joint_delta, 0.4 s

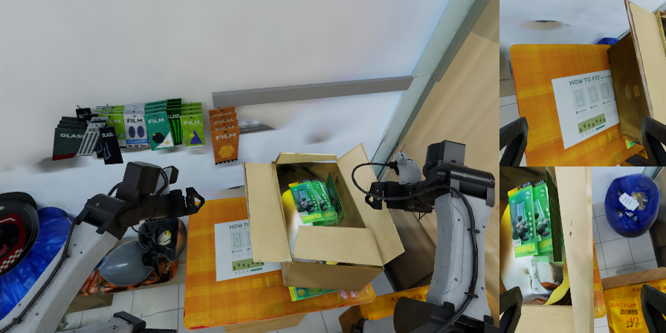R joints -19 85 107 -86 -15 -15, 306 -370 319, 48 10 -87, 2 -99 -11, 98. L joints -19 69 78 -57 11 -28, 294 179 289, 56 -39 -73, -5 -90 44, 98. Camera -91 -9 873, 68 2 -74, 3 -100 1

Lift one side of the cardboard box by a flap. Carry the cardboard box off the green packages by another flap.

R482534546494453478500 L403484411652488363500
